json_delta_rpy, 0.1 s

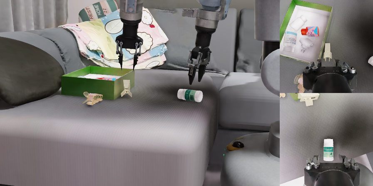R 283 -14 71, 16 -5 -98, -33 -94 0, 63. L 516 25 113, 17 -30 -94, -96 -27 -9, 39. Camera 105 1296 297, 27 -94 -20, -96 -28 0

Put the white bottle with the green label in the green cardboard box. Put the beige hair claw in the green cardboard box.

{"right": {"grip": 0.62}, "left": {"position": {"x": 0.5, "y": -0.6, "z": -1.6}, "rotation": {"roll": 0.2, "pitch": -0.1, "yaw": -0.1}, "grip": 0.36}}
